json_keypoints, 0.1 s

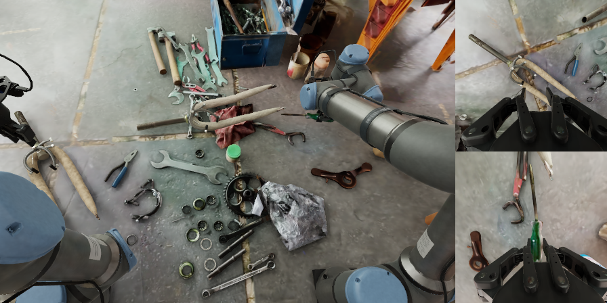R 619 -417 46, 0 0 -100, 99 -17 0, 28. L 427 570 181, -1 0 -100, -26 -97 1, 48. Camera 12 -6 880, 47 -4 -88, -2 -100 4
{"right": {"points": [618.4, -416.8, 166.2, 594.9, -413.0, 46.2, 642.3, -421.0, 46.3]}, "left": {"points": [427.7, 570.9, 300.6, 417.9, 537.5, 180.8, 435.4, 603.5, 180.4]}}

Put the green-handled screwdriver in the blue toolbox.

{"right": {"points": [618.9, -416.4, 181.4, 609.5, -414.8, 61.4, 629.3, -418.2, 61.4]}, "left": {"points": [427.8, 570.9, 300.7, 418.0, 537.5, 180.9, 435.4, 603.5, 180.5]}}
